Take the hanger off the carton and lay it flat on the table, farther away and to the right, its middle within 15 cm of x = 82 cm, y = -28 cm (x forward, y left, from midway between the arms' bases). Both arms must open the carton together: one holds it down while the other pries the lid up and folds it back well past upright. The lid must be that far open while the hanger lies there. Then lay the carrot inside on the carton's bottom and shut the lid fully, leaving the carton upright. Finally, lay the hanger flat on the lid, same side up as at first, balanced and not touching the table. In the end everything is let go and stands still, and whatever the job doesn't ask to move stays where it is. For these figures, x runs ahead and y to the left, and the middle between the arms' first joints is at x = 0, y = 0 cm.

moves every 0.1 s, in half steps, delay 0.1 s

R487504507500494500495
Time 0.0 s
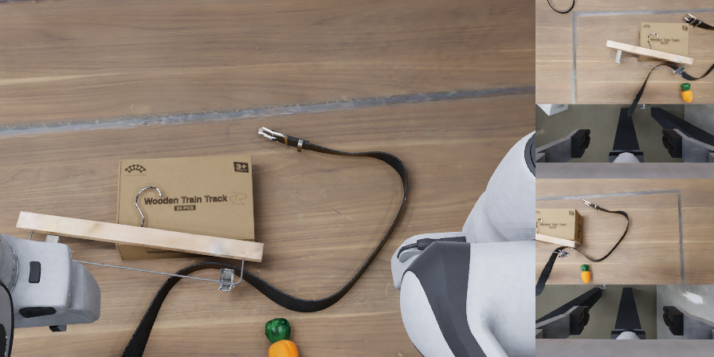C563 R553709324497600501600503508079e564625208 L428712312500600500600500508079e438625198

R475508514500490500500
R449516525500480500495
R426526537498472500500
R422530540496470500500
R415534548494468499500
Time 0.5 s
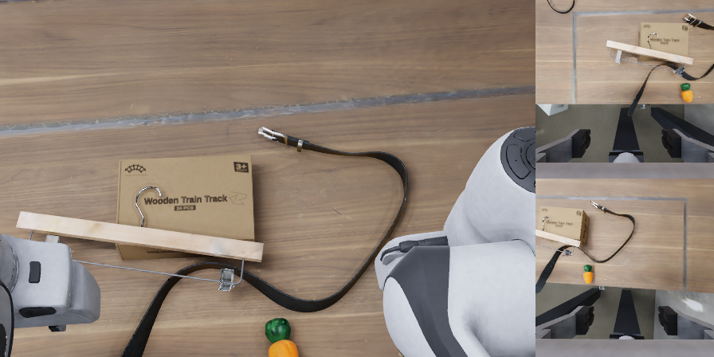C563 R546710327498600504598501518069e564624212 L428712312500600500600500508078e438625198

R412536551494466501500
R410536553494466501500
R406538555494464503496
R404538555494464503500
R406536553494464503500
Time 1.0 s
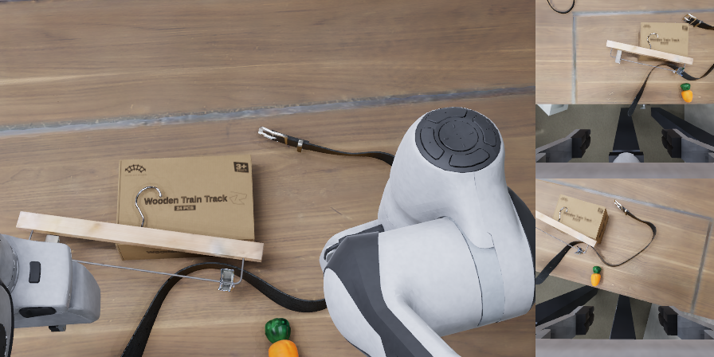C563 R533715334499600503593500536066e563620224 L428712312500600500600500508078e438625198

R404536553494466501500
R404538553494466501500
R404538553494466501500
R404538553494464501496
R406540553496464502500
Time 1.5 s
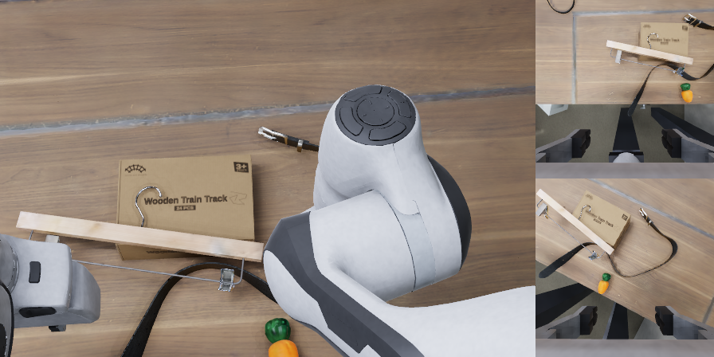C563 R517719342499600502583500555062e558618240 L428712312500600500600500508078e438625198

R408538553496464502500
R407542549496464502500
R407546547496464500500
R409548545496464500500
R409552541496464498496
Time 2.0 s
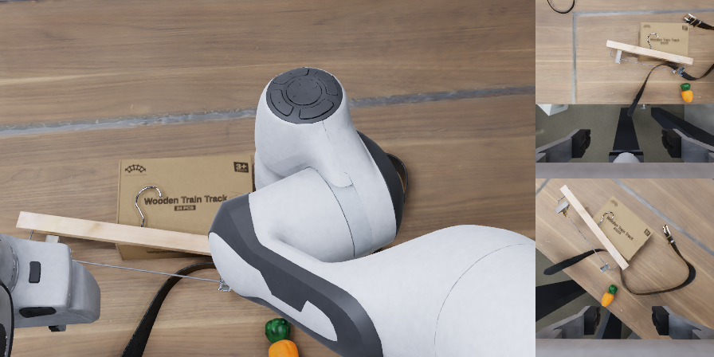C563 R499725350498600501568501573055e551620256 L428712312500600500600500508078e438625198

R412556539498462498500
R412558537498462496500
R412560535500462496500
R412562535500462496500
R412562535500464496500
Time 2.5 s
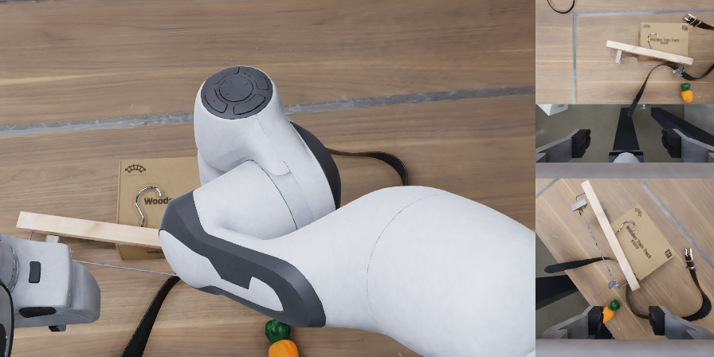C563 R485733354498600500553501585048e545624268 L428712312500600500600500508078e438625198

R412562535498462496496
R410562535498462498500
R412560535498462498500
R437546530500474498505
R443544526500476498500
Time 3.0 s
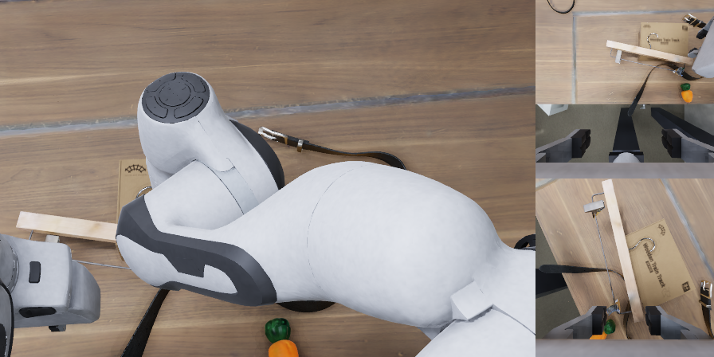C563 R470742358498600499533501594042e538631279 L428712312500600500600500508078e438625198

R449538525500478496500
R452534521500478496500
R454532519500480496500
R460530516500482496500
R469526513500484496500
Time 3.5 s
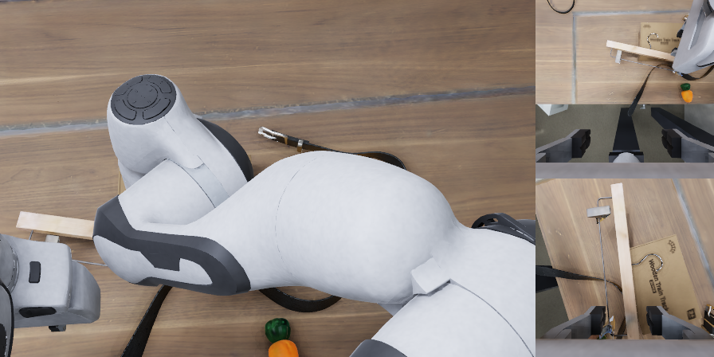C563 R461747361499600500522501598044e533637286 L428712312500600500600500508078e438625198

R475524512498486496500
R479520510498488496500
R479520510498488496500
R479520510498488496500
R479520508498488496500
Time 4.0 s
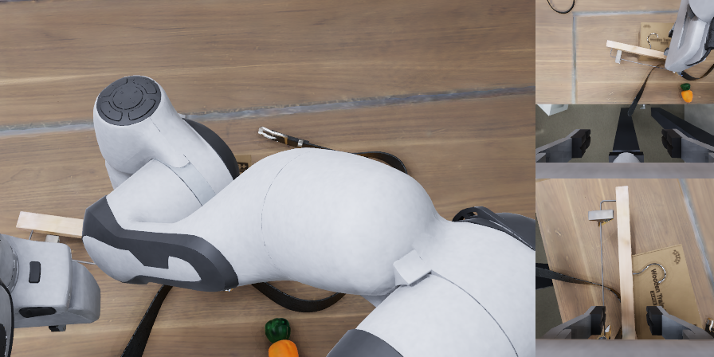C563 R458749362498600500517501599044e531640288 L428712312500600500600500508078e438625198

R485518507498490496500
R489516505498494496500
R493512505500494496500
R496510504500496496500
R496508504500496496500
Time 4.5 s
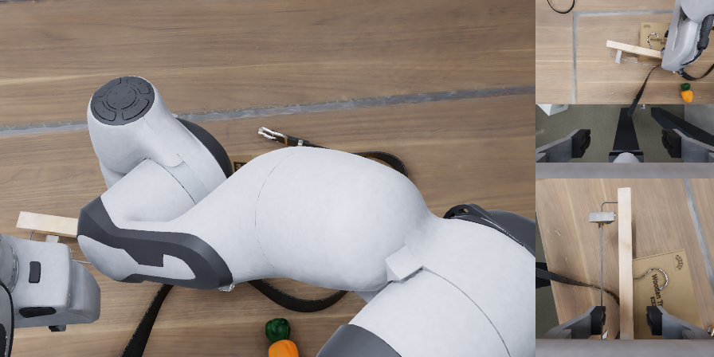C563 R456751363498600499514501599044e530641289 L428712312500600500600500508078e438625198

R496510504500496496500
R498508502
R498508502
R500504502
hold
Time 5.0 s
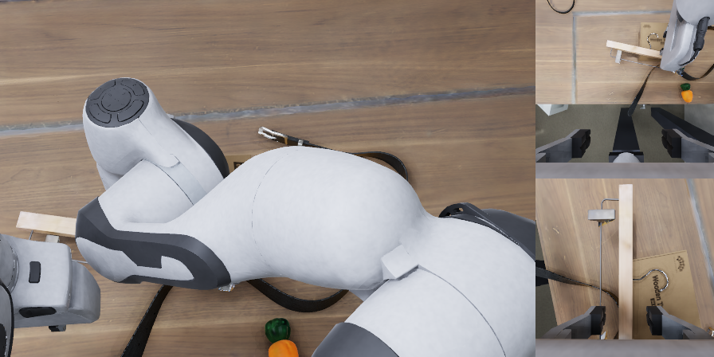C563 R456752363500600500513500599044e529642290 L428712312500600500600500508078e438625198

hold
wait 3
R502510498
R500522498
R500544498
R498564498
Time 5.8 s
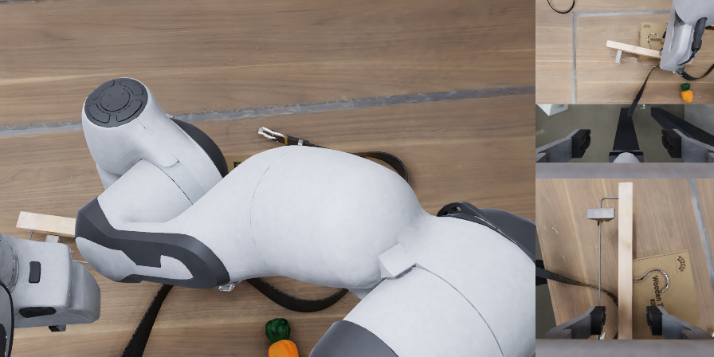C563 R456753363500600499512501599044e528643291 L428712312500600500600500508078e438625198

R498574500
R496576502
R496566504
R495552506
R493532505502506502500
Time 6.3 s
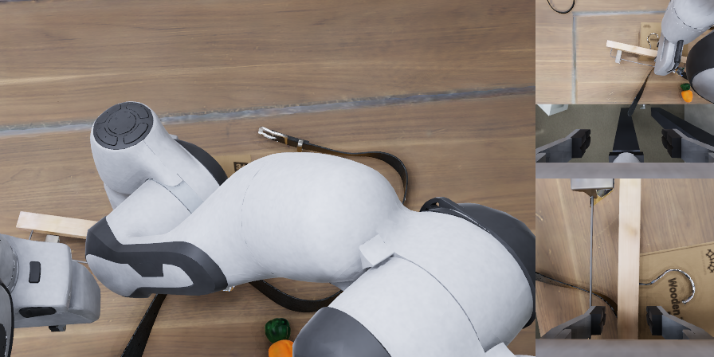C563 R456765362501600498511502599044e526648294 L428712312500600500600500508078e438625198

R493518505504506502500
R493508505504506502500
R495504506504504500500
R495502506
R495502506
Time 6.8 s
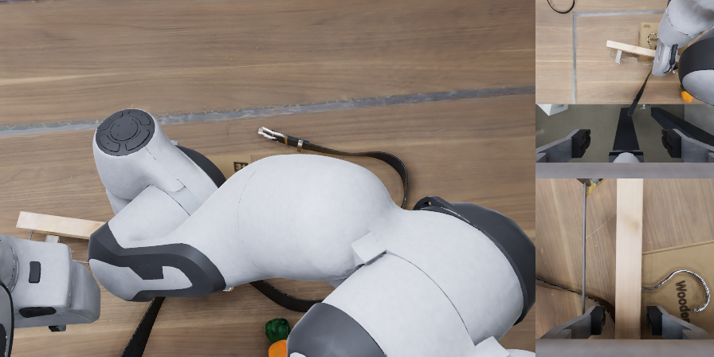C563 R456768363501600498511502599044e525650296 L428712312500600500600500508078e438625198

R496504504502506502500
R498504504502506502500
R498504504
R498504502
R498502502502502500468
R498500500502500500468
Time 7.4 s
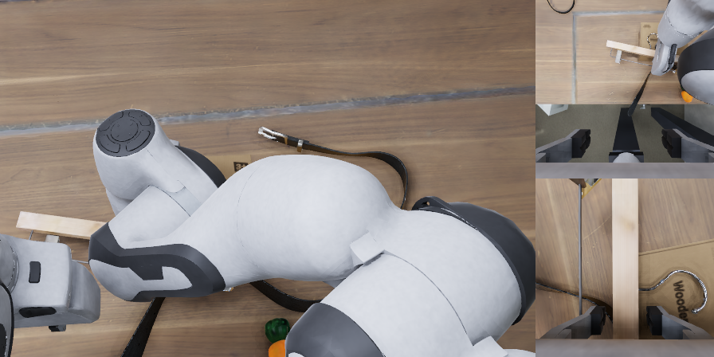C563 R455768363500600499513501599038e525650296 L428712312500600500600500508078e438625198

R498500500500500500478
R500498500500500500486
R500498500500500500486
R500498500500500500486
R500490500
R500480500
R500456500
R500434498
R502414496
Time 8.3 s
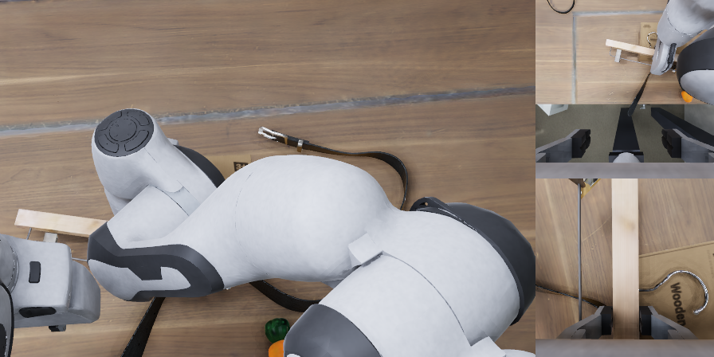C563 R455767364500600500514500599026e525650295 L428712312500600500600500508078e438625198

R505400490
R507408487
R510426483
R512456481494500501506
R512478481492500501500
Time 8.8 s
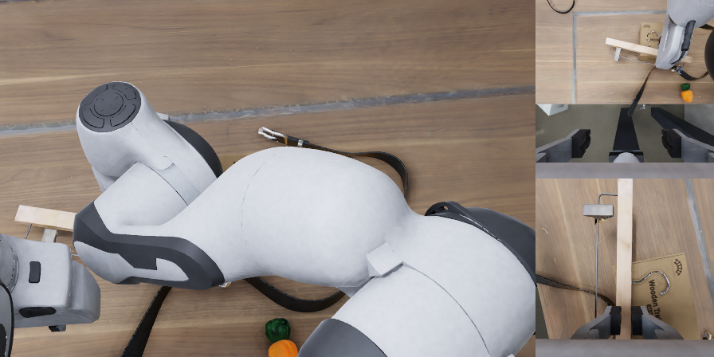C563 R454753366501600503513497599010e527645291 L428712312500600500600500508078e438625198

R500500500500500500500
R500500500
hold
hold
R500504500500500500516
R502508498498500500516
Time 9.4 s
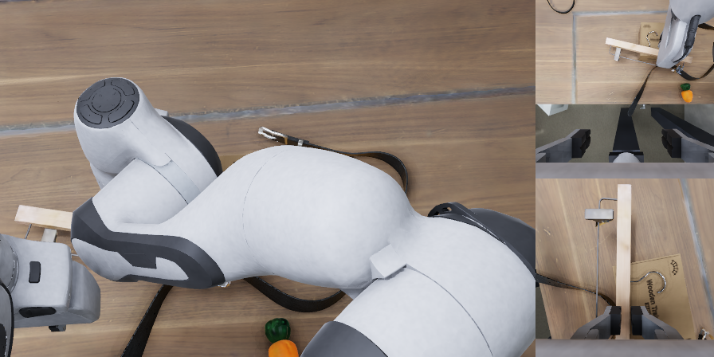C563 R454752366501600503513497599013e527644291 L428712312500600500600500508078e438625198

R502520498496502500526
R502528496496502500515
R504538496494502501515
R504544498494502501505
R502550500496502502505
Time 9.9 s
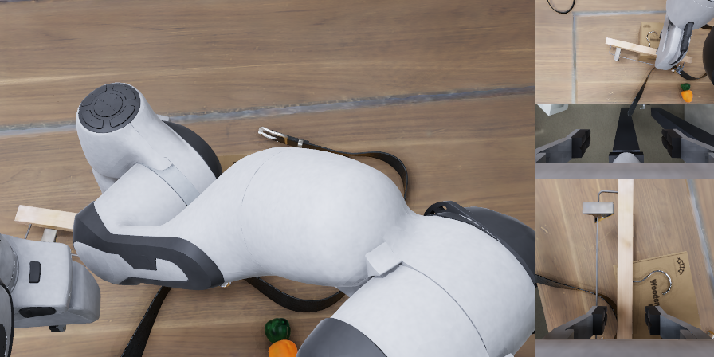C563 R454756365501600501514498599041e527645292 L428712312500600500600500508078e438625198

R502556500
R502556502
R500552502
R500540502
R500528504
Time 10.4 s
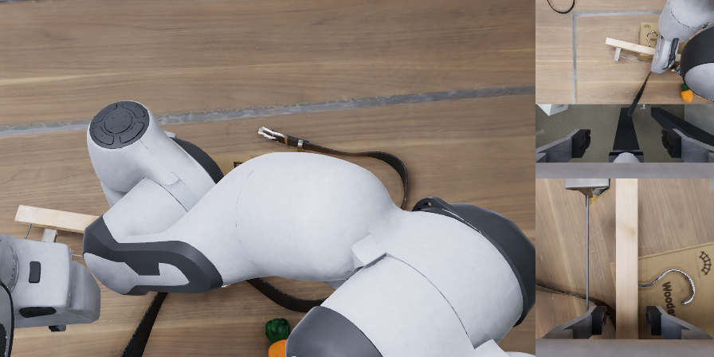C563 R454766365501600500515500599042e525649295 L428712312500600500600500508078e438625198

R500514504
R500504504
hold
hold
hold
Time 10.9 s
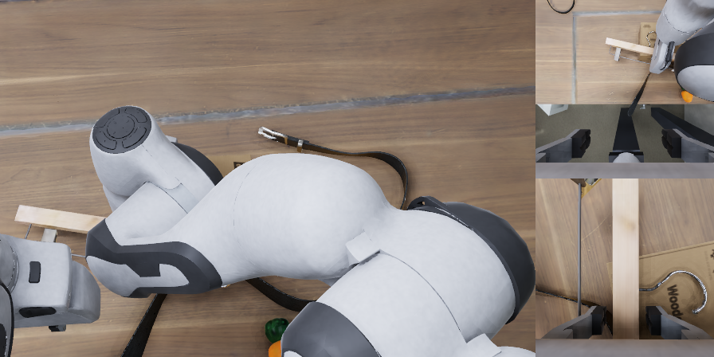C563 R454768365500600500515500599042e524651296 L428712312500600500600500508078e438625198

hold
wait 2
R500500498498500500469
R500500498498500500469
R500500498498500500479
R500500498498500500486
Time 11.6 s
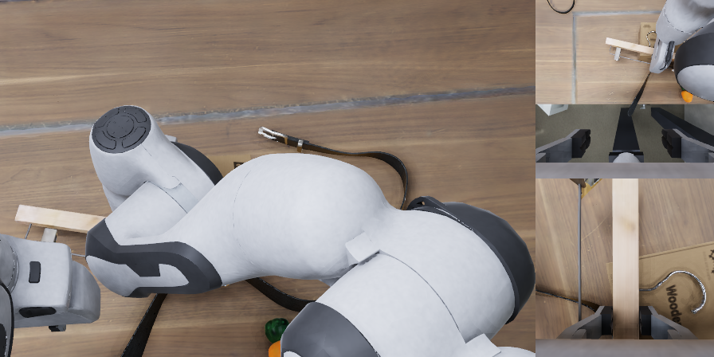C563 R454768365500600500515500599026e524651296 L428712312500600500600500508078e438625198

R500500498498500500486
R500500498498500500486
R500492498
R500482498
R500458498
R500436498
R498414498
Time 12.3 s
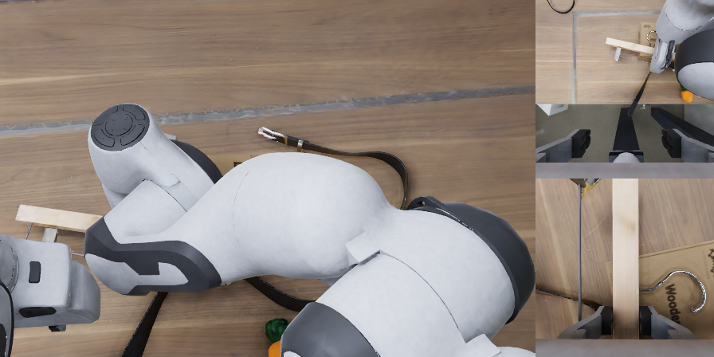C563 R454767366501600499515500599026e524651296 L428712312500600500600500508078e438625198

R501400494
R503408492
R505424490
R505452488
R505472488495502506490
